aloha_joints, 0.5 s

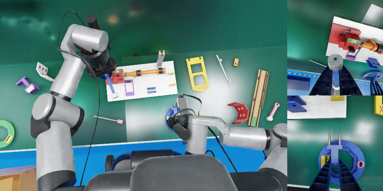R joints -29 -51 70 -127 -20 76 -10, 228 -133 47, 27 8 -96, 5 -100 -7, 16. L joints -65 27 -38 -45 63 99 49, 419 166 127, -25 -8 -96, 34 -94 -1, 12. Camera 184 21 1071, 15 -1 -99, -6 -100 0
[-1.140, 0.479, -0.665, -0.779, 1.098, 1.724, 0.857, 0.12, -0.508, -0.888, 1.227, -2.219, -0.343, 1.330, -0.171, 0.15]

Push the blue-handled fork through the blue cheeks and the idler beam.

[-1.041, 0.432, -0.567, -1.037, 1.070, 1.689, 0.118, 0.00, -0.684, -0.465, 1.240, -1.935, -0.300, 1.556, -0.160, 0.00]
